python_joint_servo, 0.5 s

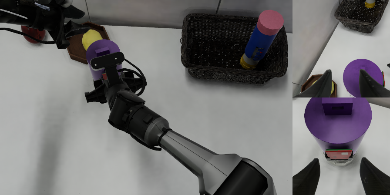R joints 54 125 -101 -40 36 57, 414 99 161, 66 27 -70, 39 -92 1, 51. L joints 2 113 -112 -42 68 81, 491 166 289, 38 -65 -66, -91 -41 -12, 32. Camera 16 -16 951, 41 3 -91, 7 -100 0
right.servo_j([0.937, 2.186, -1.761, -0.699, 0.627, 0.990])
right.gripper.move(0.051)
left.servo_j([0.027, 1.979, -1.951, -0.729, 1.191, 1.412])
left.gripper.move(0.032)

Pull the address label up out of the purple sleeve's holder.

right.servo_j([0.927, 2.239, -1.810, -0.710, 0.611, 0.998])
right.gripper.move(0.050)
